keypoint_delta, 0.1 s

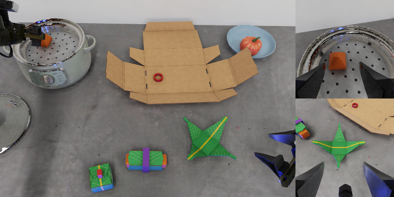R 290 529 234, -54 64 54, 71 0 71, 64. L -358 514 609, 17 62 77, 98 0 -21, 54. Camera 689, 1 82 57, 100 -1 0

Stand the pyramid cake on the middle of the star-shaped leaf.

R500500500497500496503500503 L496505508497498505487497500
